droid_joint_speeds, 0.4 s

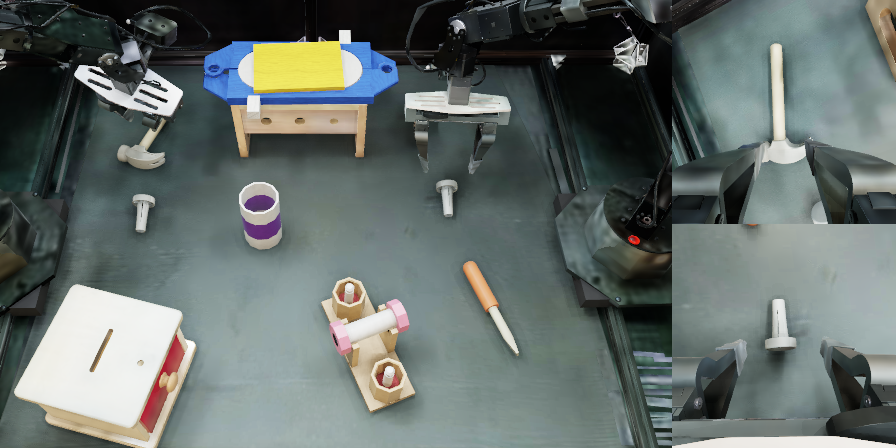R joints -40 6 32 18 65 47, 126 -211 68, -34 0 -94, 9 100 -3, 61. L joints 33 -9 44 23 49 -49, 204 264 88, 32 3 -95, -37 -92 -15, 34. Camera -500 -11 857, 55 -3 -84, -2 -100 2

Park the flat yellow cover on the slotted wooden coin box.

[-0.08, -0.01, -0.34, 0.10, 0.33, 0.40, 0.00, -0.43, 0.03, -0.13, 0.22, 0.41, -0.31, 0.46]
